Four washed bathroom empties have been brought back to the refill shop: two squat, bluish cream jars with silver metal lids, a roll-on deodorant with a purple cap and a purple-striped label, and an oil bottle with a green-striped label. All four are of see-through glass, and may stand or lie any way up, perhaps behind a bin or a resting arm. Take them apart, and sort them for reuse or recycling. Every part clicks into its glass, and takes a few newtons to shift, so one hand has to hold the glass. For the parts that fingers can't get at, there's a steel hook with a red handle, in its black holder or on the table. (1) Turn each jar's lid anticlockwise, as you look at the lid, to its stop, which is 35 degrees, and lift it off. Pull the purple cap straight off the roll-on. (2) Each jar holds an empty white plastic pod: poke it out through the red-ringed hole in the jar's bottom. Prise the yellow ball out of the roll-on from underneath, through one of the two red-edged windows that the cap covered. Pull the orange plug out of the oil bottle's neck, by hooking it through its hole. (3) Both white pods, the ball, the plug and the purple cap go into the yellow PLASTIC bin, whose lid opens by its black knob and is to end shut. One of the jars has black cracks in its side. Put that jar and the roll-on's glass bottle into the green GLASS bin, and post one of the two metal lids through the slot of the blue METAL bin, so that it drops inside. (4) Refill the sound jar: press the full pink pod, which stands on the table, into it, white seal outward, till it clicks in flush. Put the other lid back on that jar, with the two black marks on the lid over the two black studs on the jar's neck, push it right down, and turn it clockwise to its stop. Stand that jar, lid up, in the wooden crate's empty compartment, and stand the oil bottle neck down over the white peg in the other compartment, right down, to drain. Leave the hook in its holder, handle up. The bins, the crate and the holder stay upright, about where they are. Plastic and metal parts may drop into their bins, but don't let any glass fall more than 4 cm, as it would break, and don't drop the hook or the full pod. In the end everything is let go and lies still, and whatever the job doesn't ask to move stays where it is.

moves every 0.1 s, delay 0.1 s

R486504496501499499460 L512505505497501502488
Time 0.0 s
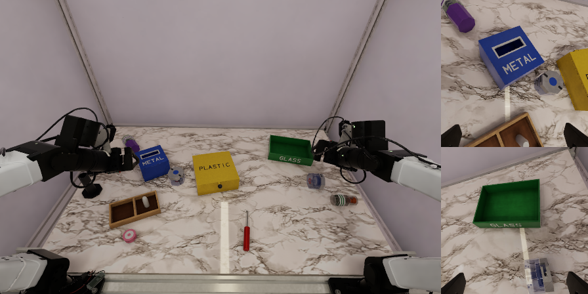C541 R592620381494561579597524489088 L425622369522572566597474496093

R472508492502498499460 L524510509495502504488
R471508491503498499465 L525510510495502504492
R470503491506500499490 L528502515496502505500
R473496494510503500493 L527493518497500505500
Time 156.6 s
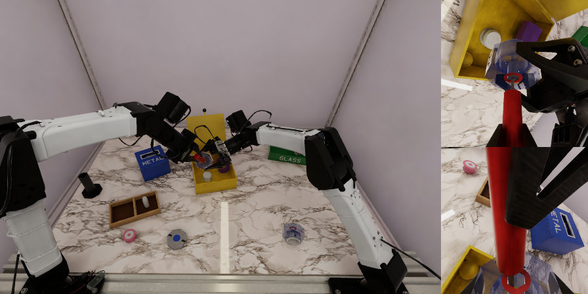C541 R485636383413541475456453576061 L484619372555580524558443558018

R500502499 L491466484
L492470487501498498490
R500499498 L494471488501498498490
L493470487501498498490
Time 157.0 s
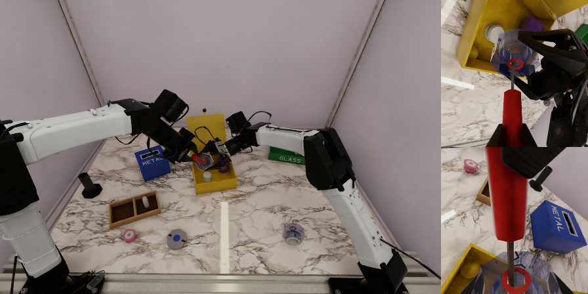C541 R485636383412541474455453576061 L483618370554581523559444559018

L493468485501499497490
L492467483501499497490
R502500502 L492466484501499497490
R502501503 L493468485501499497490
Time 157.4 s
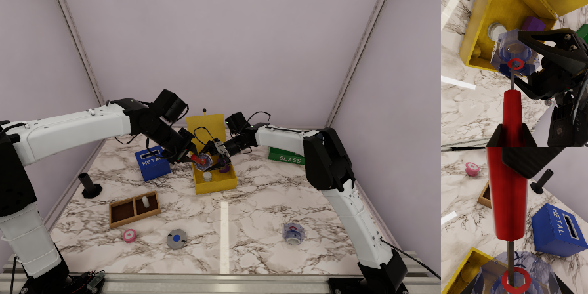C541 R484636382413540472455453576061 L483617369553582523559445559018

R503502505501503498490 L494469487501499496490
R503502506501503498490 L494469488501499496490
R503502505501503498490 L494469488501499496490
R503502505501502498490 L494469488501499496490
R503502505500503498490 L494470488501499496490
R505503507501503497490 L496472490501499496490
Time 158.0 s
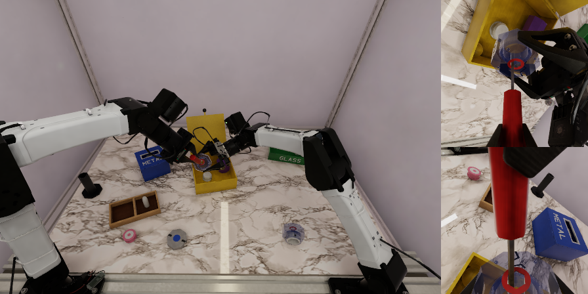C541 R483634380412538470454453575061 L482616368553582523559446560018

R506506510501504497490 L497474493502500496490
R507507511501505496490 L498476494502500496490
R507508511501505496490 L498476494502500496490
R507508511501505496490 L502478502504500495490
R507508511501505496490 L505480510506500493490
R507508511501505496490 L508484515506501493490
R507508511501505496490 L511487521507501492490
R507508511501505496490 L515490524508501492490
R507508511501505496490 L517494529509501491490
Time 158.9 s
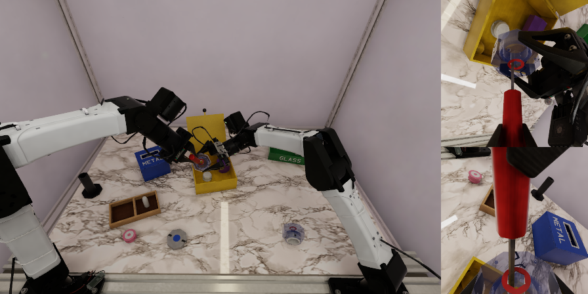C541 R483634380412538471454452575061 L482616368553582523558445560018

R506507508500504497490 L517498531508501492490
R503504504500502498490 L516501532507501492490
L513497527507502493490
R497497495 L511493523507502493490
